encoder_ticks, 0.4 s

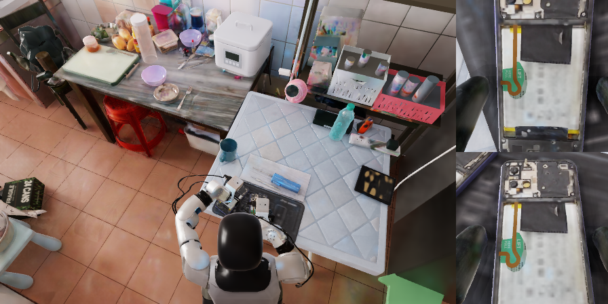R joints -19 -17 25 -27 65 46 -68, 280 -84 40, 73 -4 -69, -9 -100 -3, 81. L joints -81 35 -62 24 -87 69 17, 340 31 45, 27 -23 -93, -65 -76 0, 82. Camera -160 27 1158, 55 1 -83, -1 -100 -2
1832,1859,2336,1741,2788,2568,1278,81,1126,2442,1342,2318,1061,2837,2240,82

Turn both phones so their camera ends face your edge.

1841,1860,2353,1763,2758,2546,1304,83,1140,2437,1328,2325,1082,2819,2223,82
